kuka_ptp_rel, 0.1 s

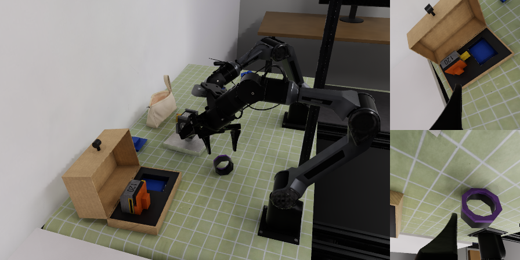R joints 46 123 -93 35 63 88, 225 98 75, -25 43 -87, -86 -51 -1, 81. L joints 0 54 -51 0 47 35, 257 307 254, 72 -2 -69, -39 -84 -39, 69. Camera 0 1059 745, 27 -81 -52, -95 -32 0

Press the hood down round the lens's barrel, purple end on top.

R: PTP_REL {A1 0.40, A2 0.56, A3 0.25, A4 0.30, A5 -0.98, A6 -0.21}
R: GRIP(81.6)
L: GRIP(68.9)
